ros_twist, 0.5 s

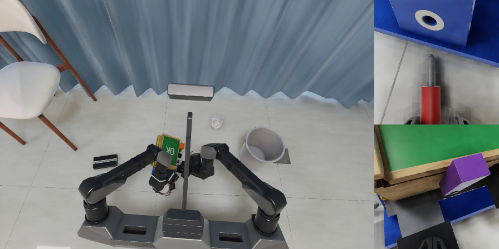R 241 29 62, 26 64 -73, 92 -39 -1, 0. L 126 114 18, 22 5 -97, 26 -97 1, 34. Camera -122 -13 1284, 49 1 -87, 6 -100 2

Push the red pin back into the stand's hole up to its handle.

right_twist: {linear: {x: 0.000, y: 0.000, z: 0.000}, angular: {x: 0.00, y: 0.00, z: 0.00}}
right_gripper: {position: 0.000}
left_twist: {linear: {x: -0.001, y: -0.001, z: 0.000}, angular: {x: 0.00, y: 0.00, z: 0.00}}
left_gripper: {position: 0.029}
